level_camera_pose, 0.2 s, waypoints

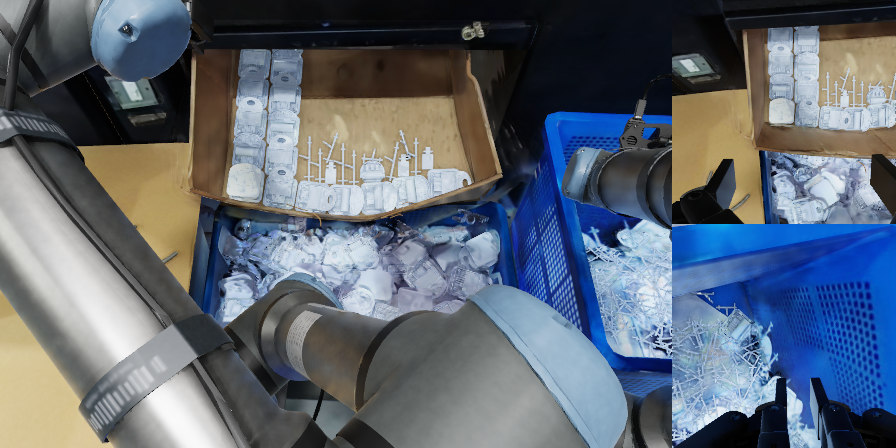R 540 694 565, 10 87 48, 28 -48 83, 17. L -233 371 532, -1 86 52, 100 3 -4, 88. Camera 856, -3 83 56, 100 3 0
R635673391510587548528452583017 L442593383499586552600503496088

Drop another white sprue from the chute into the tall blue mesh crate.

R628666393510587548528451583017
